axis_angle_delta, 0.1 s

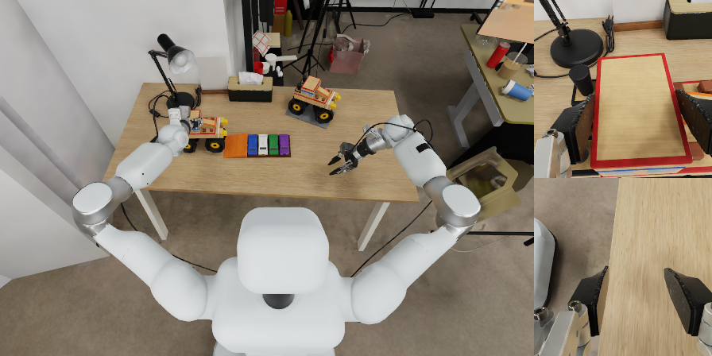R 552 -218 147, -3 64 -77, 100 5 0, 48. L 769 365 197, 82 2 -57, 3 -100 0, 63. Camera -171 20 1177, 55 2 -84, 2 -100 -1

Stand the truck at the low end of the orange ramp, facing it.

right position: 0.0 0.0 0.0; rotation: -0.95 0.08 0.32 0.1; gripper: 4.8
left position: -0.2 0.0 -1.5; rotation: 0.35 0.93 0.05 0.6; gripper: 4.0
